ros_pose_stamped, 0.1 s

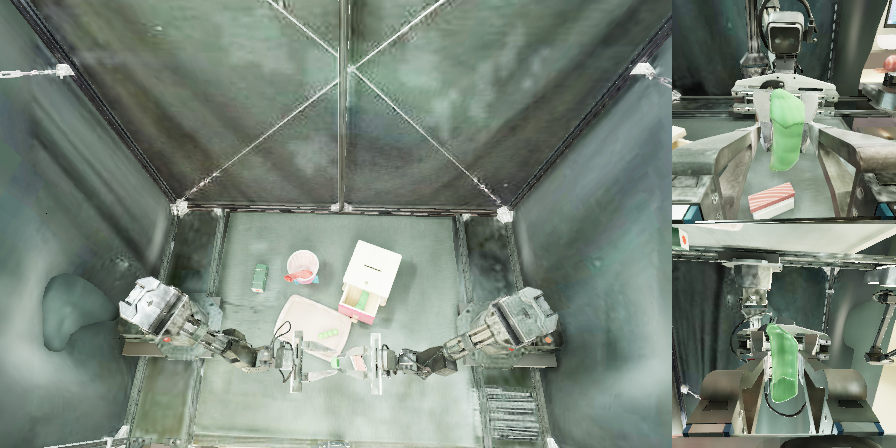R -112 -8 175, 0 100 -7, -100 -1 -5, 25. L -111 13 198, 1 -100 -1, -100 -1 -1, 39. Camera -221 -1 1237, 44 1 -90, 3 -100 0
right_pose: {position: {x: -0.1115, y: -0.0075, z: 0.1750}, orientation: {x: -0.532, y: 0.504, z: 0.470, w: 0.492}}
right_gripper: {position: 0.0248}
left_pose: {position: {x: -0.1107, y: 0.0126, z: 0.1979}, orientation: {x: 0.502, y: -0.501, z: 0.503, w: 0.494}}
left_gripper: {position: 0.0395}

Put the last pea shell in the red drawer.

right_pose: {position: {x: -0.1117, y: -0.0075, z: 0.1745}, orientation: {x: -0.532, y: 0.504, z: 0.470, w: 0.492}}
right_gripper: {position: 0.0122}
left_pose: {position: {x: -0.1109, y: 0.0365, z: 0.1986}, orientation: {x: 0.501, y: -0.503, z: 0.501, w: 0.495}}
left_gripper: {position: 0.0401}
